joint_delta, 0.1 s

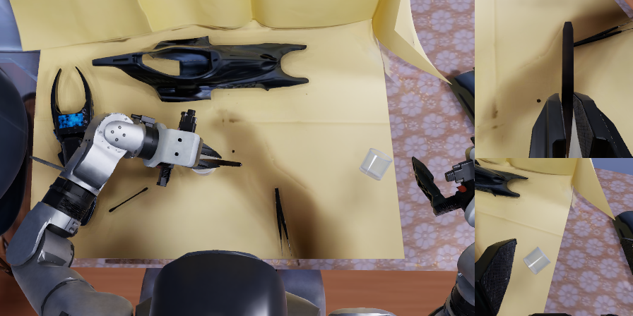R joints -3 -45 -49 -37 -5 82 83, 233 -287 184, 75 29 -60, 33 -94 -4, 82. L joints -36 43 -34 8 -15 1 -71, 236 29 60, -13 -82 -55, -98 20 -7, 9. Camera 101 -8 970, 15 0 -99, 1 -100 0

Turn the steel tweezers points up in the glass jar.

L497506504467493536502491
